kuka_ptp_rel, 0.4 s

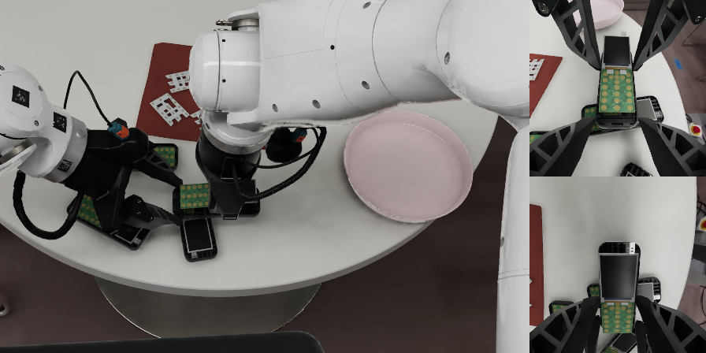R joints 19 -80 -56 -82 -105 -28 -28, 457 -51 77, 8 8 -99, -100 1 -8, 33. L joints 31 -56 -7 -68 -34 9 -50, 459 -2 50, 0 -71 -71, -100 1 -1, 43. Camera -1 -16 853, 52 -11 -85, -7 -99 8

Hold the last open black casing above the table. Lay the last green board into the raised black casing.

R: PTP_REL {A1 -0.14, A2 -0.12, A3 0.00, A4 0.29, A5 -0.04, A6 0.06, A7 -0.18}
R: GRIP(26.1)
L: PTP_REL {A1 -0.05, A2 -0.01, A3 0.04, A4 0.00, A5 -0.06, A6 0.01, A7 0.00}
L: GRIP(30.4)
